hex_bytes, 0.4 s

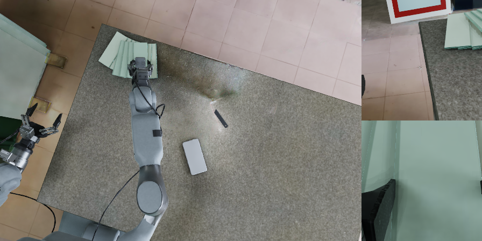R -189 1184 375, -12 72 68, 99 14 3, 64. L -526 1061 148, 36 29 89, 92 1 -38, 100. Camera 1226, -1 100 9, 100 1 0

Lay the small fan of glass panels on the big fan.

7C980D849800800800852800800800800800800000
